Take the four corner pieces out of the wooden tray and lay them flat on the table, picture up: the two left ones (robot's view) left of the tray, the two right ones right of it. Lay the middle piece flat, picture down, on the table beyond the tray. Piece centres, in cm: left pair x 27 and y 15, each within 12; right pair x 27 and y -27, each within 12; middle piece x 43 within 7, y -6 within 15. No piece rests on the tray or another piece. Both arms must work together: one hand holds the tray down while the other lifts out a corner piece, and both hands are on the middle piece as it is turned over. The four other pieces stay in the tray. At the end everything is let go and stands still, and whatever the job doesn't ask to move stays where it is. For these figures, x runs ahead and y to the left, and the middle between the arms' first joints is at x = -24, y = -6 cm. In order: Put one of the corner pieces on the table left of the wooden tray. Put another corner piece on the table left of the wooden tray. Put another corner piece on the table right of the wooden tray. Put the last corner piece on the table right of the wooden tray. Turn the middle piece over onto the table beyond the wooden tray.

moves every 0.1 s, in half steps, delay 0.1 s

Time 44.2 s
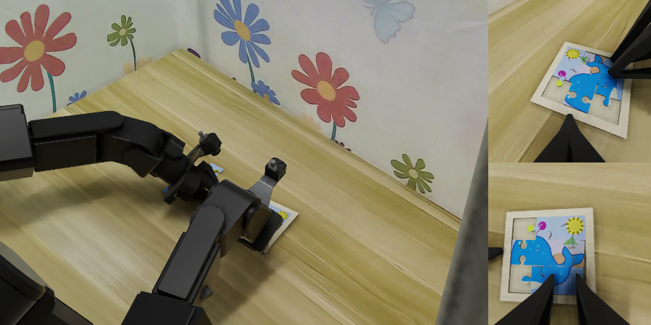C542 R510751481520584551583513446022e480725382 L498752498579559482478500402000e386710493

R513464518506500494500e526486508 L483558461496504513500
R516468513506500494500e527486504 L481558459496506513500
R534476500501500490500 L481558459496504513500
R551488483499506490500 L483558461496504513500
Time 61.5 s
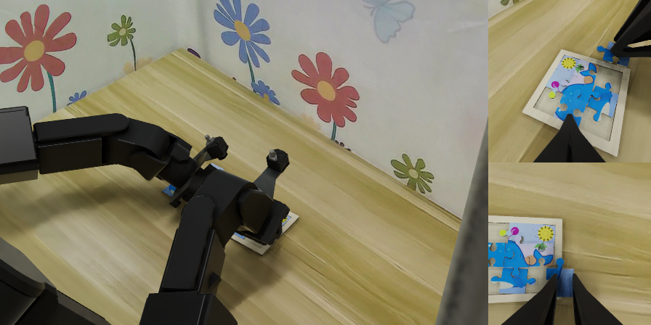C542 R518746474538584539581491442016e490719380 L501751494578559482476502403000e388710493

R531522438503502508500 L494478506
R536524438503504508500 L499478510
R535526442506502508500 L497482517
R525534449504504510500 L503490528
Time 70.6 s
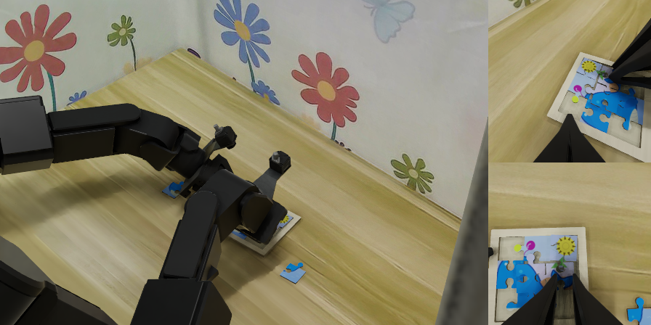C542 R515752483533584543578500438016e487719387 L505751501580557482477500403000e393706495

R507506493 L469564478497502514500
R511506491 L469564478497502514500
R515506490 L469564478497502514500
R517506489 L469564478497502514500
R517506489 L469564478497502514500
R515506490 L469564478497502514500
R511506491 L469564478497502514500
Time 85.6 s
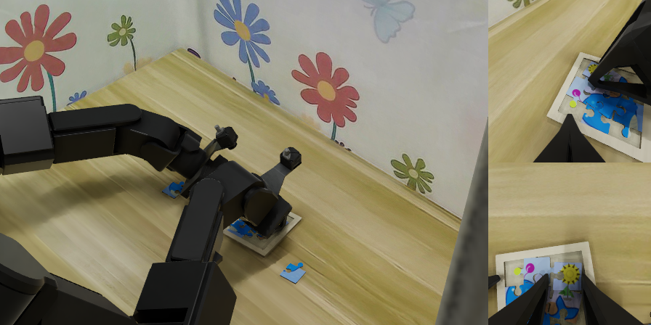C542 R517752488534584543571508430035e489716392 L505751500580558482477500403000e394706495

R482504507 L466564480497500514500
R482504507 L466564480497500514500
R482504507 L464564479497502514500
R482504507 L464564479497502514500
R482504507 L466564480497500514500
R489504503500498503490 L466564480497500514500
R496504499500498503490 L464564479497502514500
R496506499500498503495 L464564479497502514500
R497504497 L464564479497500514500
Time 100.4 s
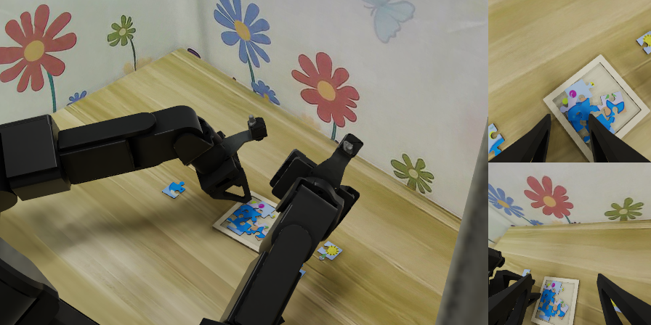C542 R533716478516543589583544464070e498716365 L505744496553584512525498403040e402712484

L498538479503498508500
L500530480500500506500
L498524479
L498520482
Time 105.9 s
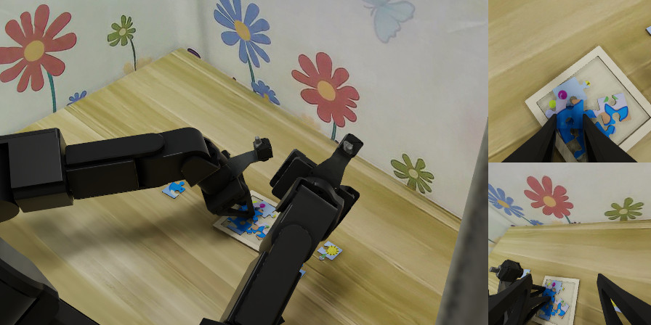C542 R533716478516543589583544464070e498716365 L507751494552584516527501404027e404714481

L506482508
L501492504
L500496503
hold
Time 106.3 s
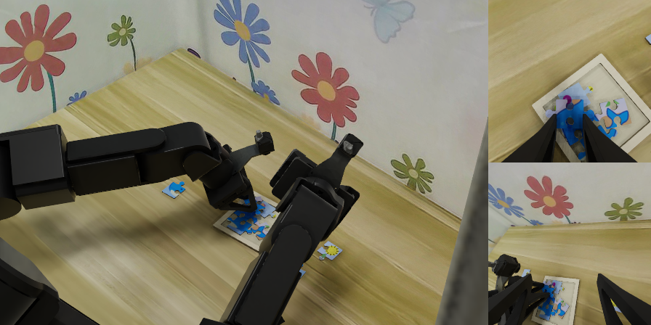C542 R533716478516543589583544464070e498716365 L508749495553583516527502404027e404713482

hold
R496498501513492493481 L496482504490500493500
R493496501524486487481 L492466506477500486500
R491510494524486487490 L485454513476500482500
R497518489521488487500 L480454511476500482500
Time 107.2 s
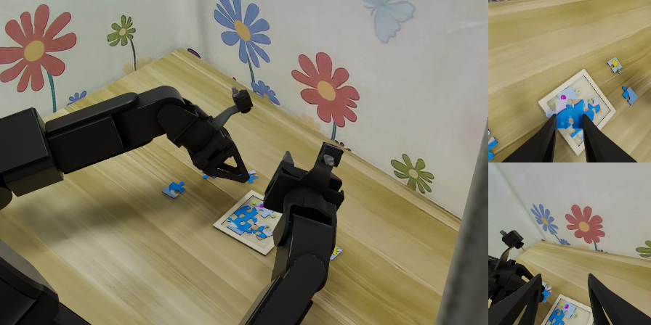C542 R526711481502506600594534496050e498717362 L504735498568573492523468408027e396714485

R463506506524484484500 L470458502474502483500
R462506510521484484500 L470458502474502483500
R461500514524482484500 L469460503474500483500
R456496519525482486500 L469462500474500483500
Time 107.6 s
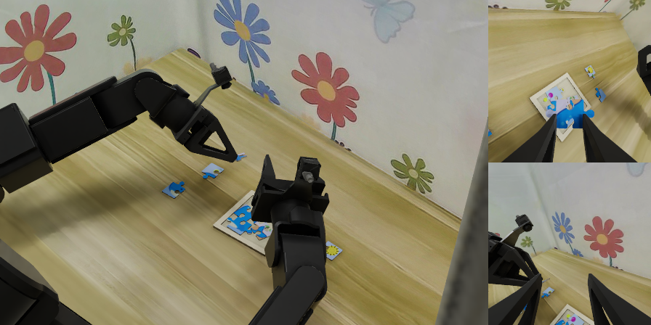C542 R518712481490488599597521513050e498716363 L500724498577560478517448416027e391716484

R456486524525484486500 L467464499473500485500
R453482524527482484500 L470464499474500483500
R452484523527482484500 L472466500476500485500
R458486526525484483500 L470470499474502486500
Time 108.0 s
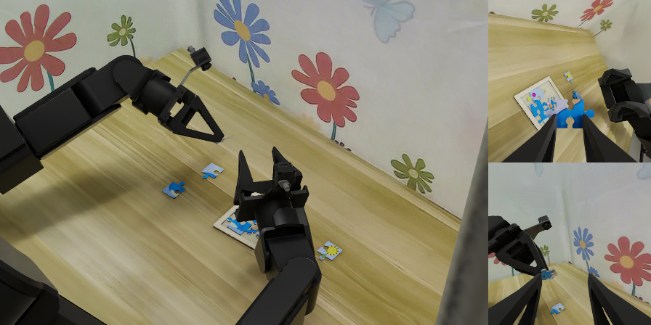C542 R508709485475469592596506528050e499715368 L495715498583545467508431428027e387718482

R455486526525482483500 L472470500474502483500
R455486526525482483500 L473474499474500483500
R458486526527482484500 L477480497473500485500e476508493
R462488524525484486500 L482484493473502485500e479508493
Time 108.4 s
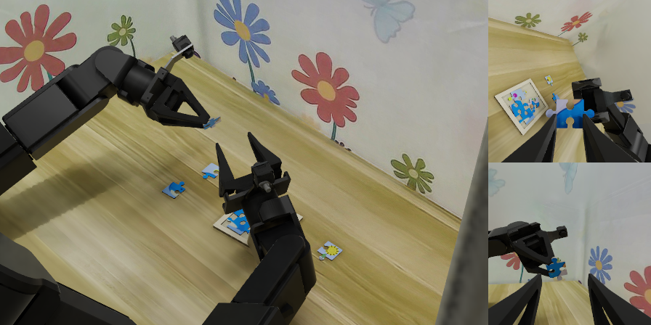C542 R499706488459455579591486539050e502711377 L490707499588526459498418443027e384720480

R480494520513490490500 L486500497489502494500
R483494517511490489500 L489504494486500494500
R483494514515490487500 L490502496482500490500
R482492521515490490500 L491502494482502490500
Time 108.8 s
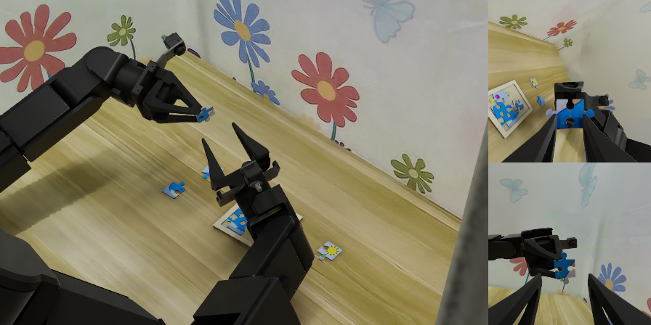C542 R494705490449448569586474544050e503707385 L488704499589514456491413452027e382721480

R485492516508494494500 L499506490487502496500e491502497
R492498514 L504512490489502497500e494502497
R494498509500498497500 L501518487489504500500
R492496511 L497518494486502497500
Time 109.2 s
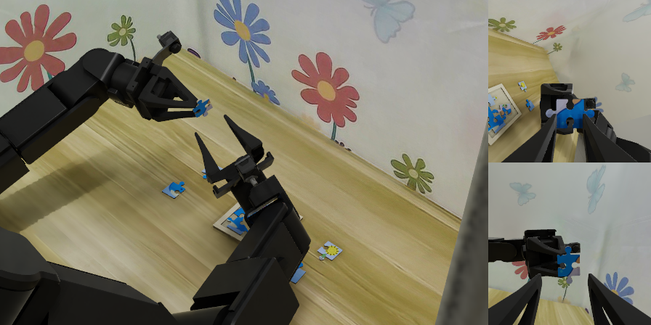C542 R491704493445446564584469545050e503705391 L487701499589505455484410458027e382722479

R487492516 L499518493484502496500
R486488514 L499520496483500497500
R490492510 L503518491487500499500
R497492506 L503514489493502499500e496502496
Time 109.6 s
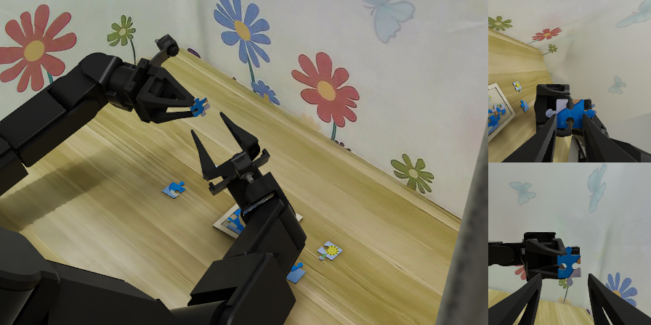C542 R489704495445446564583469546050e503705392 L486702500589500455482408464027e381722478

R499494504 L503514491e494500500
R499494504 L503520491
R499494504 L501520496497500506500
R499494504 L500512494
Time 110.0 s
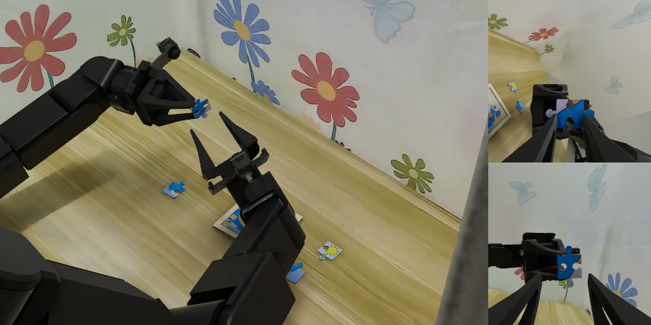C542 R489704495445446564583469546050e503705392 L487702499589497454480408467027e381722477

R500494503 L499508493
L499504496
hold
hold
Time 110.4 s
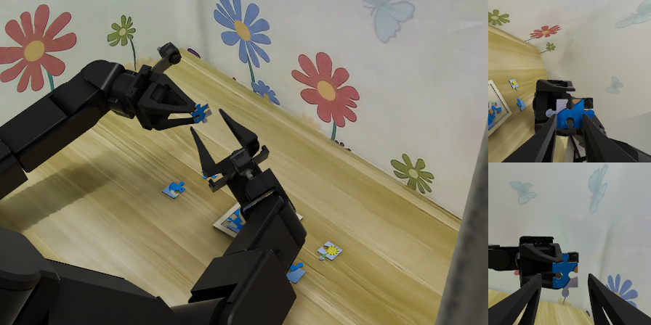C542 R489703495444446563583468546050e503704393 L487703498589498454481407468027e381723477

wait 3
R494498506
R492498511
R489496514
R490494513
R492496511501500501500
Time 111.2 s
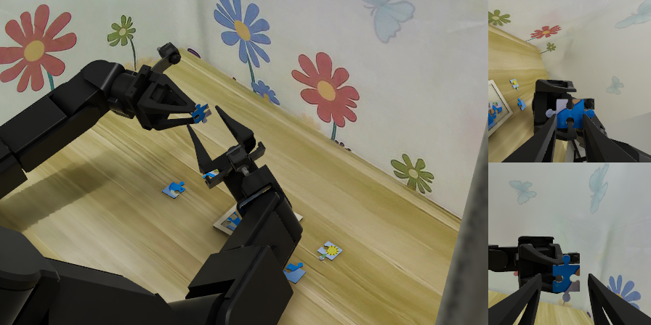C542 R487703497444446563583468546050e502704395 L487703498589498454481407468027e381723477

R493496510
R494498509
R497498503
hold
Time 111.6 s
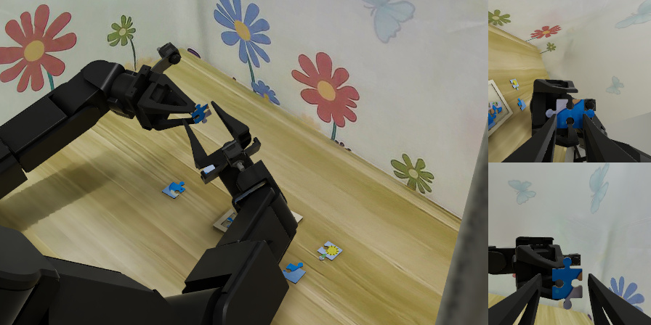C542 R486702499444446563583468546050e501704396 L487703498589498454481407468027e381723477

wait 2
R501498499500500500493
R500498500500500500493
R500496500500500500478
R500498500500500500483
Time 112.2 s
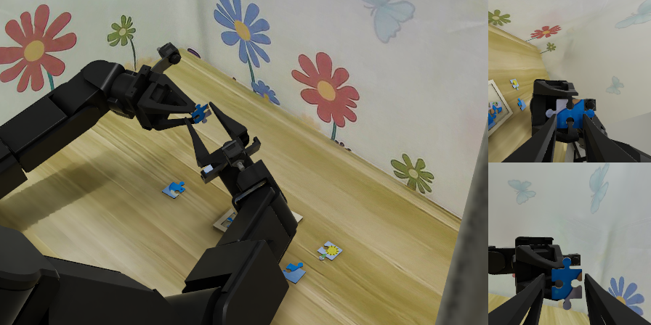C542 R486702499444446563583468546038e501704396 L487703498589498454481407468027e381723477

R501498499501500501492
hold
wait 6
R496502501494500497500 L501504499494500497500
R494502503487500493500 L503508497486498494500
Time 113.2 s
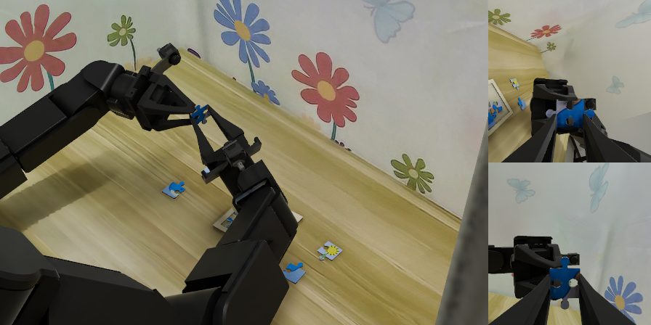C542 R486702500445446564583468545028e501704396 L486704498589498454481407468027e381723477

R496502501491500494500 L503508494489500494500
R499500499489500492500 L506508491484500493500
R500502500480500486500 L507508493476500487500
R499498496477500480500 L508506489470502482500
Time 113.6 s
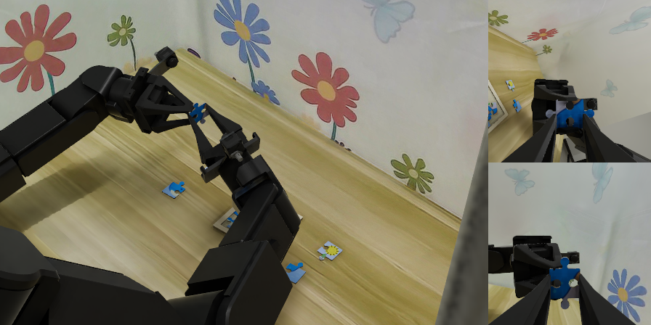C542 R485703501442456568582469549028e503703395 L486704499589490456477406475027e381724475

R500498497474500480500 L510504490469502480500
R500496497474500480500 L510502490469502480500
R500498497474500480500 L507500493469500480500
R501496496487500487500 L508500491482500487500
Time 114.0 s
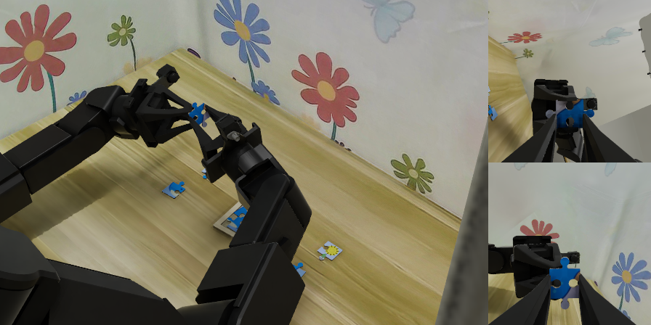C542 R485704500438478575578470555028e506702391 L486705499587470460465406494027e384726469

R501496496497500494500 L508500491493500496500e506502494
L506502494e500498503
L504502493
L504502493
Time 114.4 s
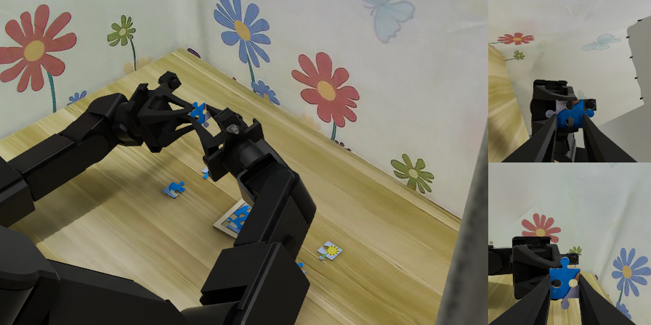C542 R486703500437483576577470556028e507701389 L486704498585465462462408499027e385727467

L504502493
L504502496
L504502496
L504504496
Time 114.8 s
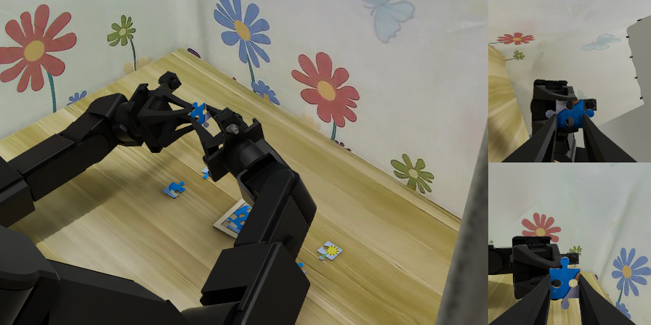C542 R486703500437483576577469556028e507701389 L486704498585465462461408499027e385727467

L503504497
L501504499
L500504500500502500513
R499498499 L499504501500502500513
R515504490496504501500 L487504524504502501508
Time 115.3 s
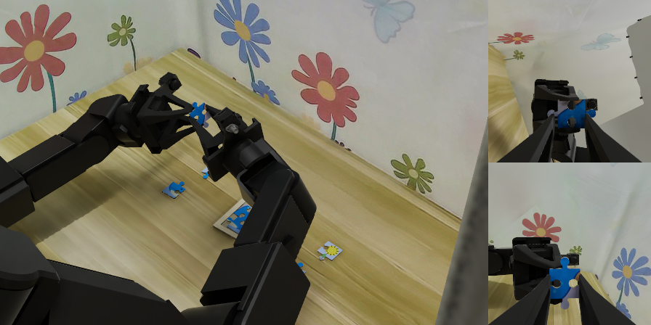C542 R486703500437484576576469557028e507702389 L487705498585465461461408500035e385727468

R531510483490508501500 L473498547507500501500
R541514484482518502500 L475502557521498504500
R552522487473526502500 L479506550534496505500
R547532487472526503500 L489506540538498507500e482466564
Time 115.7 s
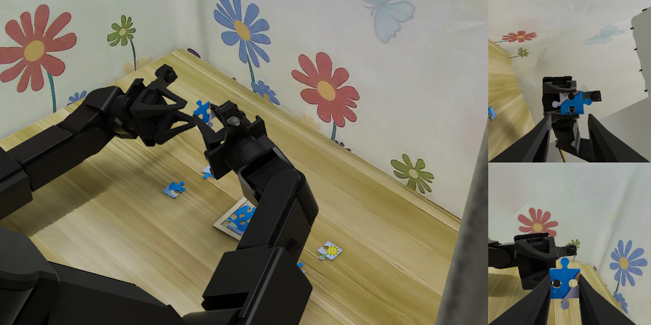C542 R489703499442492581580475554028e507703387 L483706502585470456463408491039e383724473

R545532491472524503500 L493506530538500507500e482464564
R548530494475524503500 L496514527540500508500
R552534495473526502500 L500514525538500507500
R552542495472526503500 L504514521535502507500
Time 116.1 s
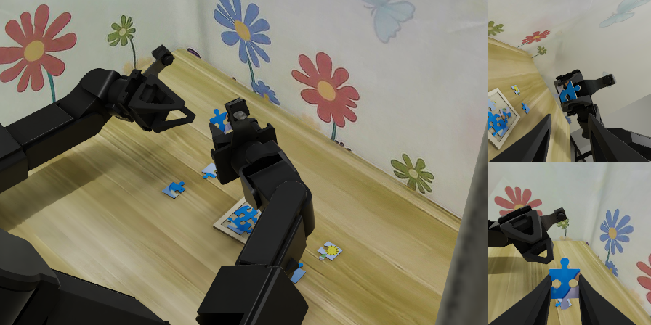C542 R495709500456509589588486545028e505706383 L483709506585487449466412465039e381719483

R551544497472526503500 L503514523538500507500e495466545
R552546498472526503500 L506518523538498507500e493466544
R550544501473524504500 L504522518540502508500
R548548502473524504500 L510520515537500505500
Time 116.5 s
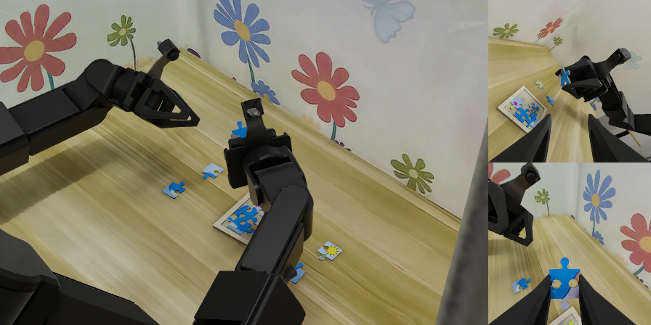C542 R504716500472528592595494531028e504708382 L484714507584507446469424443039e381713490

R544550507472524506500 L514518514537500505500
R545556508469526506500 L513518513535500504500
R550554510470526504500 L516518513537500505500
R548554508470524504500 L516520510537500505500
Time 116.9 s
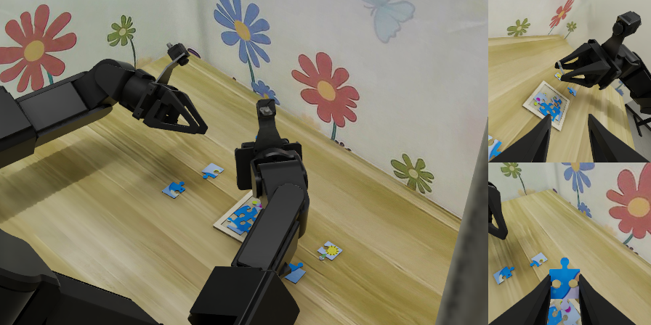C542 R511726501486546588599501515028e503708384 L487720507582525449472441425039e383710493

R552550510472526503500 L518518507537500503500
R551546511472526503500 L521518504537502503500
R544550510469524503500 L525518500537502503500
R541554507469524503500 L528516497537502503500
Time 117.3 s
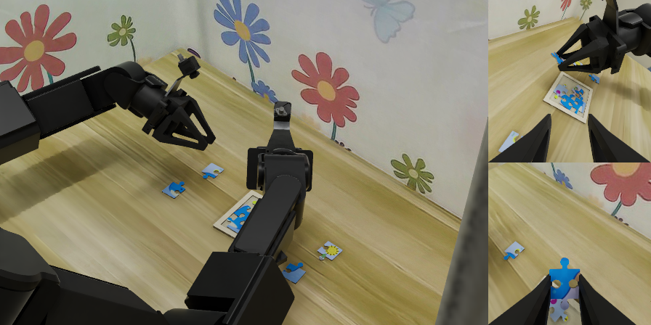C542 R519735503499563578600504498028e501707390 L491728508580543458474463411039e385709494

R540552505469524503500 L531514488535504501500
R535554504469524503500 L538510481537506500500
R531554503469524503500 L541504481538506498500
R527554501470522502500 L544502478531506497500
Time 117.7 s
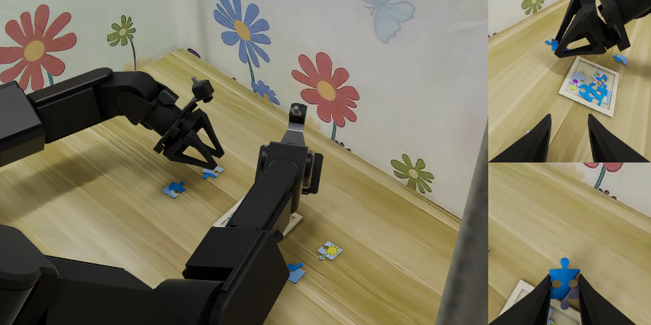C542 R525743505510577564598504480028e500703399 L494738508576558471474486404039e388708494

R524556498472520503500 L544508476523504497500
R520556494482512502500 L542512477511502497500
R517556491490504501500 L537512480
R515544484492504500500 L525510494500500497461
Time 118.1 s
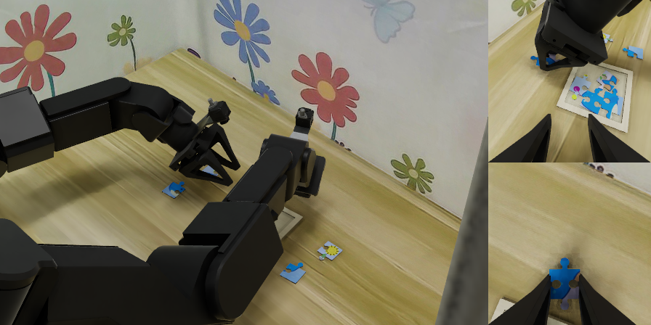C542 R527750508515583553596502471028e498698408 L501742503576561477471499404039e392708493

R515528482492504500500 L513510501500500500461
R510516487494502500513 L507510501501500499475
R510516487494502500513 L511506500
R516490498500504497509 L511504497
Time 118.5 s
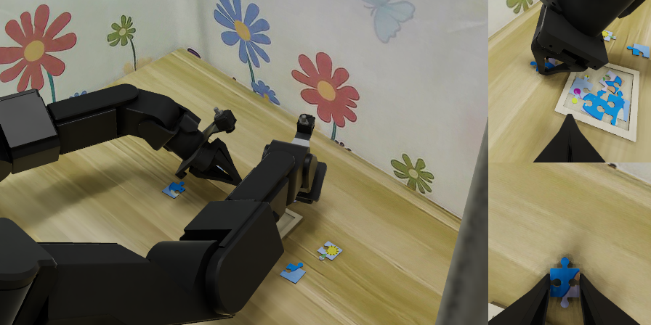C542 R528753507515584552596501471035e498697409 L503745503576561477471500404000e394708493

R520462511504504493500 L511504497
R517456514504502493500 L511498500
R496448493503496494500 L511500500
R477450466499494499500 L511502500
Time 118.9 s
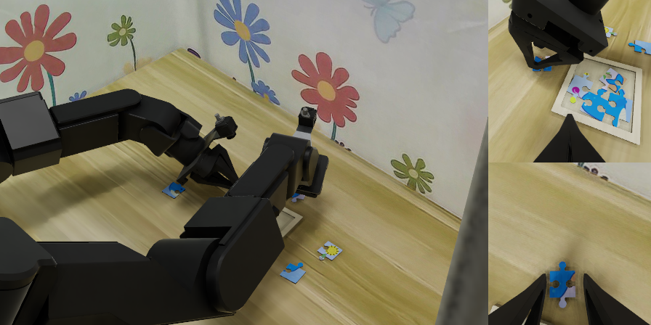C542 R529748509517584552595499470040e499697408 L503748502576561477471500404000e395708492

R483464472504494499500 L510498499
R478498456 L508494500
R467504442497498503500 L510490501
R461500445e498542436 L510490501
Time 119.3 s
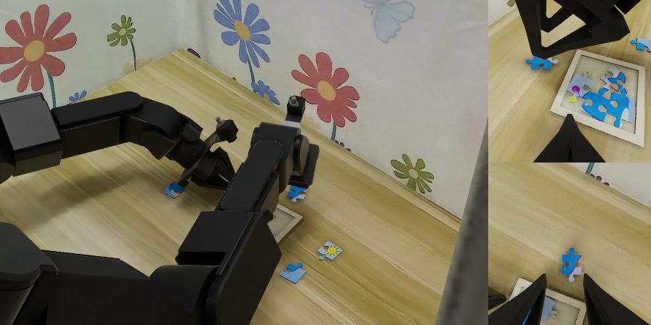C542 R523741503516584552596498474040e499703401 L504749502576561477471499404000e396708492

R464502448501496501500e498538439 L510488501
R467502448 L510488501
R466506452 L509488503
R471516458500498500500 L504492501
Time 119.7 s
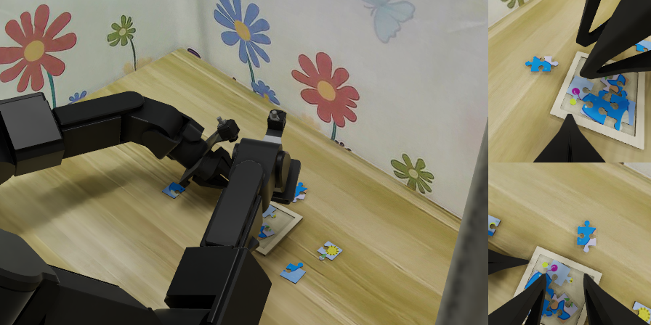C542 R515741494513584553597500476040e497710391 L504749502576560477471500404000e396708492

R481514465500496500500 L501496501
R490514468
R491514472
R493514476
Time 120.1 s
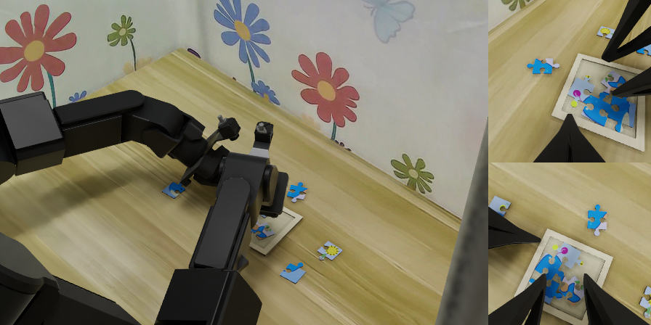C542 R510743489512584554598501478040e495714386 L505748502576560477471500404000e396707492

R494516480496498501500
R497518480
R500520480
R496522479
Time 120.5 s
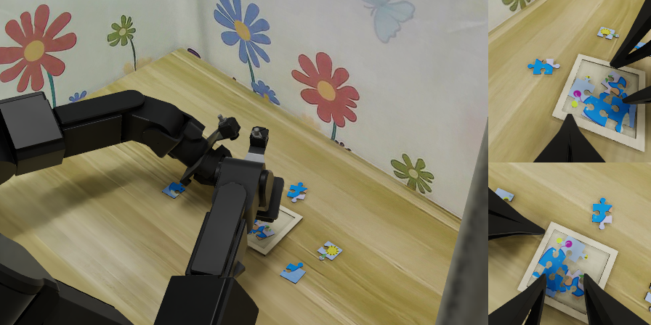C542 R509744487511584553598501479040e494715384 L505748502577560477471500404000e396707492

R497520480
R501514484
R504510487
R506508489
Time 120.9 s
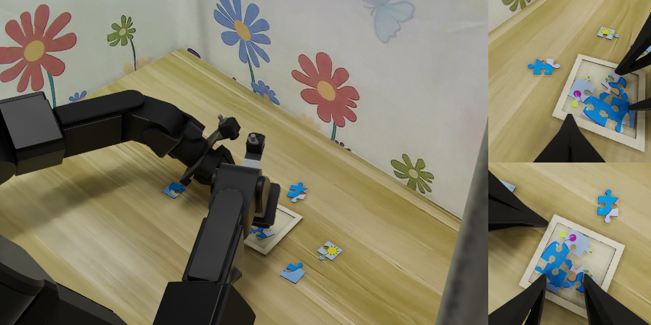C542 R507745486510584553598501479040e494716383 L505748502577560477471500404000e396707492

R506508489
R506510489
R506510489
R503510491
R501506496
hold
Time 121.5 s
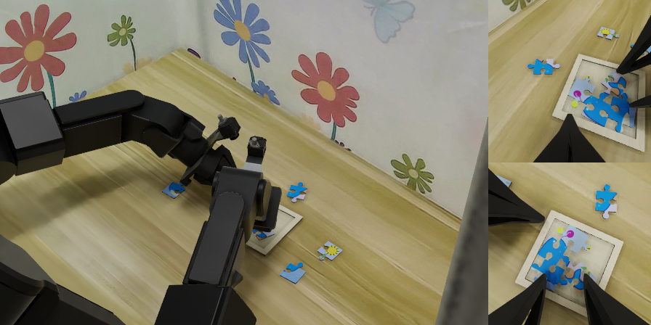C542 R508746485510585552598501479040e494716382 L505748502577560477471500404000e397707492

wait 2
R500510497 L503510497
R500520497 L506518494
R500526494 L503526494
R500530492 L499530496
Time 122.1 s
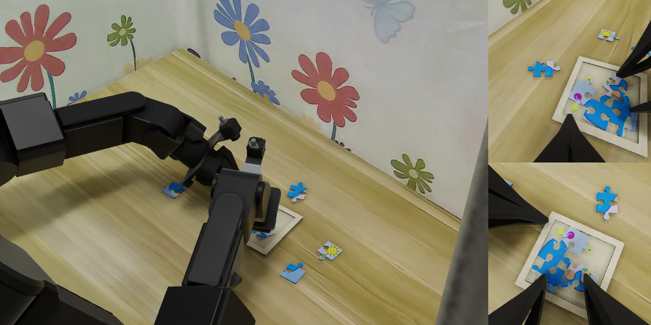C542 R508747485511584553598501479040e493717382 L506749502578559477471501404000e397708492

R501526493 L496526499
R500526494 L497522500
R501522496 L493526499500500506500
R500520494 L484534496499500510500
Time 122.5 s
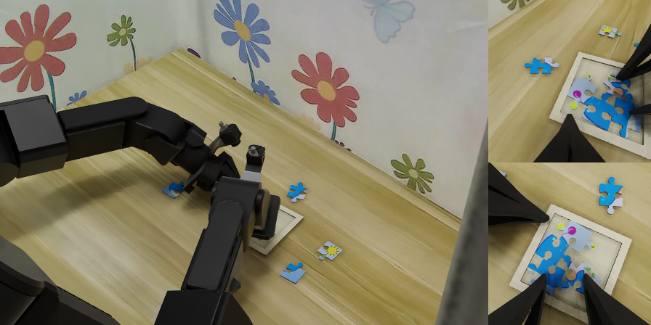C542 R508751484511584553598501479040e493717381 L506751502578558477472500404000e398707492

R500516494 L479544493500500511500
R500512494 L474552492499500513500
R500512494 L470560490497500514500
R500512494 L469564489499500516500
R506512491497492500500 L469562489499500516500
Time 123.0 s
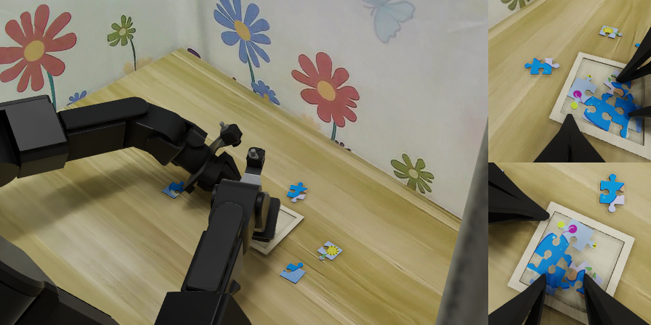C542 R508752484511584553598501479040e493717381 L506751502578558477472500404000e398707492

R511512489497484500500 L469562489499500516500
R515512490496490501500 L469562489499500516500
R521512490494488500500 L469562489499500516500
R520512491496478501500 L469562489499500516500
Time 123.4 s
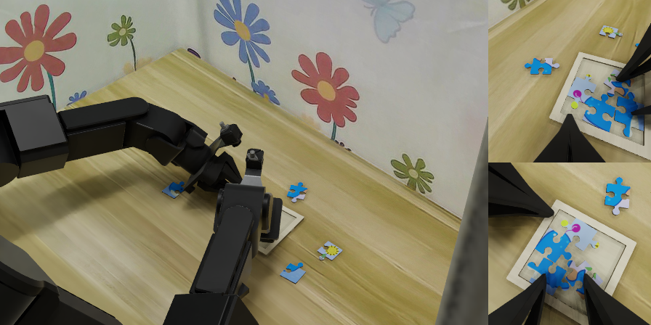C542 R508752484506583555599501489040e496716379 L506751502578558477472500404000e398707492

R525512489494476500500 L469562489499500516500
R528514488493476499500 L469562489499500516500
R527514490496488499500 L469562489499500516500
R523514491 L469562489499500516500
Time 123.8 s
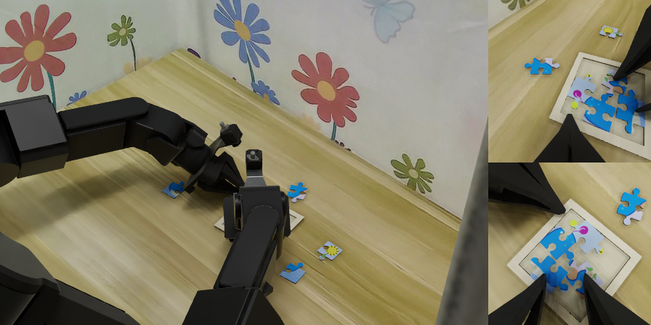C542 R509752483495583555600500508040e501711379 L506751502578558477472500404000e398707492

R510512493 L469562489499500516500
R507512493 L469562489499500516500
R507512493 L469562489497500514500
R507512493 L469562489499500516500
R507512493 L469562489499500516500
R507510493 L467562487499500516500
R507512493 L469562489499500516500
R504502501 L483536494499502510500
R500492508500500500500 L496510501501502504500
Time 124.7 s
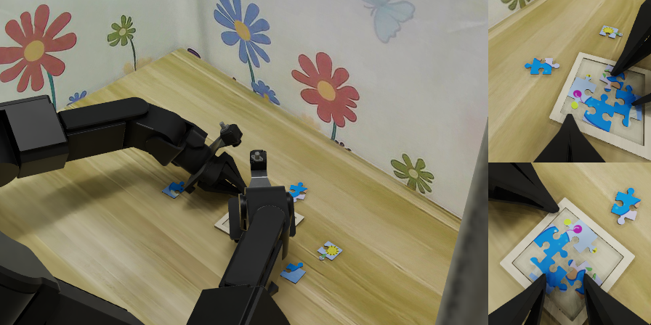C542 R510752483495583555600500508040e502710379 L507751502578558477472500404000e398707492

R499492510 L497508503
R504476518506500500500 L506488514503498500500
R510462527508500497500 L513468524504498496500
R514440508510508499531 L492440523503486497540
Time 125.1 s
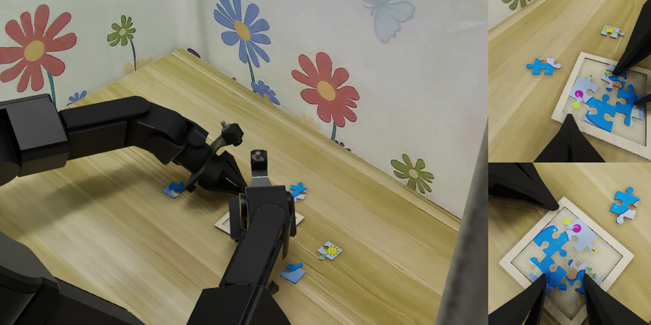C542 R511752483496584555600500508040e502710379 L507751503578558478472501404000e397708492

R520414494514518500531 L468420521501472499540
R521402473521518498518 L434416505503472491540
R526418445518516498500 L408436505501474496540
R528446435511514500500 L408446511503480497528
